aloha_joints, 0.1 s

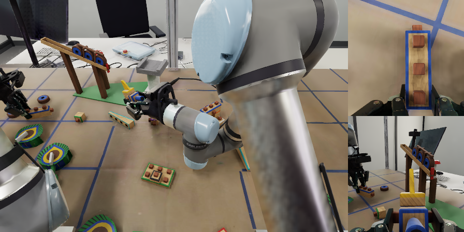R joints 114 -46 121 -248 -61 -5, 485 126 178, 61 79 -11, 80 -61 3, 53. L joints -49 -115 -104 -56 76 111, 548 596 46, 9 -24 -97, -93 -36 0, 32. Camera -67 -31 587, 74 2 -67, 2 -100 -1
[-0.857, -2.007, -1.816, -0.977, 1.334, 1.935, 0.37, 1.986, -0.795, 2.104, -4.337, -1.061, -0.083, 0.61]

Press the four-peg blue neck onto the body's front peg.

[-0.858, -2.003, -1.815, -0.978, 1.334, 1.934, 0.00, 1.986, -0.795, 2.104, -4.337, -1.061, -0.083, 0.16]
